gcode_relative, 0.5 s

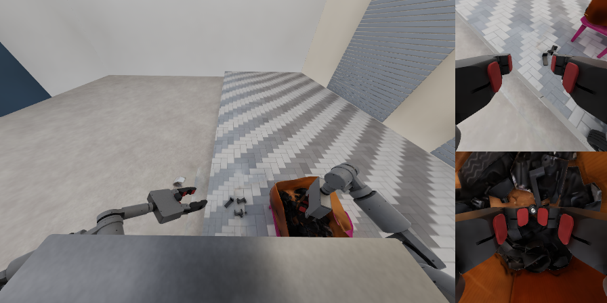R 440 -464 184, -1 1 -100, -90 43 1, 3. L 526 184 224, 50 -56 -66, -74 -67 1, 106. Base. Camera 135 -3 1022, 72 0 -70, 1 -100 1

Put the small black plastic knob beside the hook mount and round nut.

T1 G91 G1 X2.0 Y-3.8 Z24.2 A-0.1 B0.3 C5.4 S1.6
T2 G91 G1 X0.0 Y0.0 Z0.0 A0.0 B0.0 C0.0 S105.9
M100 (base) 0.0 0.0 0.1
